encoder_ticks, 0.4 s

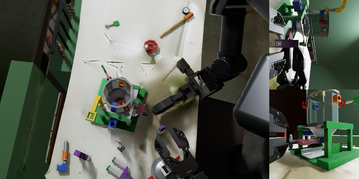R joints 136 -130 -55 -114 -149 -46 56, 289 -52 72, 73 69 -1, -1 0 -100, 11. L joints -11 51 -89 -94 11 -47 35, 238 26 79, 71 -71 0, -71 -71 1, 39. Camera 304 198 1105, 8 -29 -96, -97 -26 0
3593,570,1422,746,356,1524,2682,11,1921,2627,1040,984,2173,1512,2448,39

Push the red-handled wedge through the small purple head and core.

3594,570,1422,746,356,1524,2682,0,1914,2611,1042,994,2180,1511,2442,35
